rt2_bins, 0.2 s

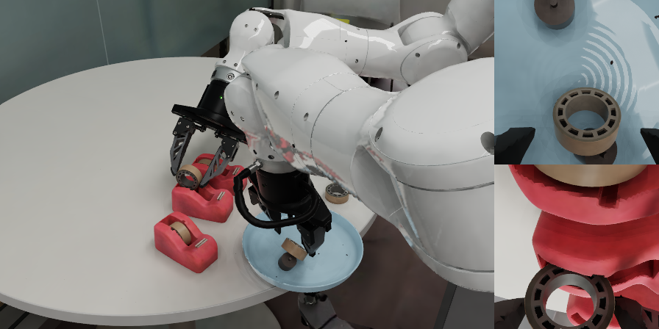R 503 88 64, 21 71 -68, -96 3 -26, 41. L 303 168 46, -8 -15 -99, -86 51 -1, 56. Camera 192 712 562, 26 -78 -57, -95 -32 0

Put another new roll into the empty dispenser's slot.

0 127 129 124 128 128 128 255 128 128 122 128 128 128 59
